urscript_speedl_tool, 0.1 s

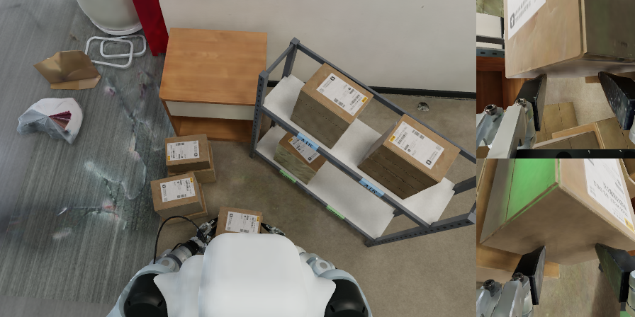R 108 1338 182, -63 49 61, 8 -74 67, 47. L -75 1336 204, 55 52 65, -10 81 -57, 47. Camera 1519, 1 94 34, 100 -1 0

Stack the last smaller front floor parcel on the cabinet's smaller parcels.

speedl(in_tool([0.002, 0.065, -0.007, 0.00, 0.00, 0.00]), a=5) # right
rq_move(136) # right
speedl(in_tool([-0.001, -0.064, 0.000, 0.00, 0.00, 0.00]), a=5) # left
rq_move(139) # left
